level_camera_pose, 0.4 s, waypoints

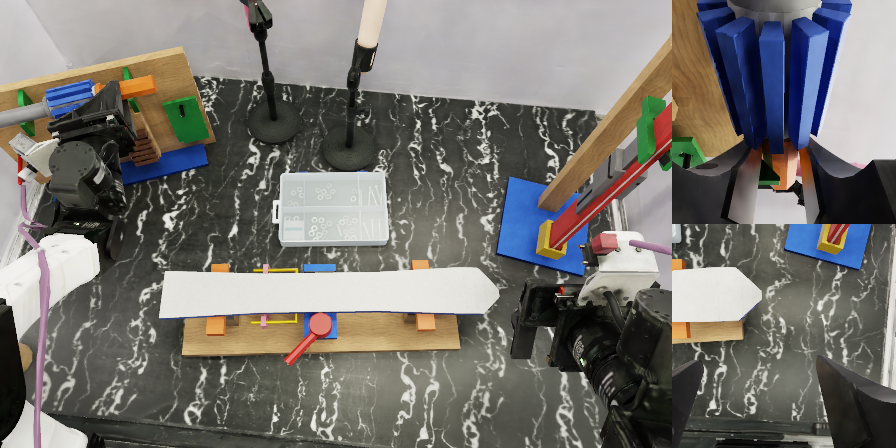R 273 606 156, 1 65 76, 100 0 -1, 85. L -334 639 505, -30 0 95, -2 -100 -1, 26. Camera 893, 1 91 41, 100 -1 0
R568652289501565576600500499085 L417660376470500595498400499026

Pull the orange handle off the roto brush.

R561653293488571569599513503085 L416654376470501595499400501000
